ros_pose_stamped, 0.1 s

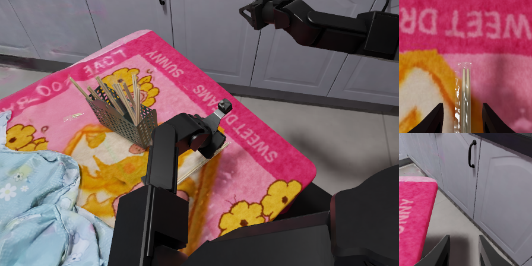R 547 -318 211, 92 -13 -37, -14 -99 0, 25. L 375 24 65, -6 -58 -81, -99 13 -1, 34. Camera 114 388 739, 38 -43 -82, -75 -66 0
right_pose: {position: {x: 0.5470, y: -0.3180, z: 0.2107}, orientation: {x: 0.825, y: -0.061, z: 0.561, w: 0.040}}
right_gripper: {position: 0.0252}
left_pose: {position: {x: 0.3747, y: 0.0237, z: 0.0651}, orientation: {x: 0.628, y: -0.716, z: 0.206, w: 0.226}}
left_gripper: {position: 0.0338}

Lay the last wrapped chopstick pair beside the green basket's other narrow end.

right_pose: {position: {x: 0.5469, y: -0.3180, z: 0.2105}, orientation: {x: 0.825, y: -0.060, z: 0.561, w: 0.040}}
right_gripper: {position: 0.0264}
left_pose: {position: {x: 0.3729, y: 0.0192, z: 0.0540}, orientation: {x: 0.627, y: -0.716, z: 0.205, w: 0.227}}
left_gripper: {position: 0.0350}
